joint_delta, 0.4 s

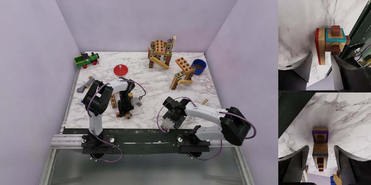R joints 46 73 34 -50 1 -91, 148 -206 28, 0 0 -100, 68 73 0, 66. L joints -32 111 68 -67 18 50, 180 164 26, -45 -9 -89, -87 -18 46, 45. Camera -161 69 939, 48 -3 -87, -1 -100 2

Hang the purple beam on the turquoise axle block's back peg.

R500500500500500500446 L500499500501501499455
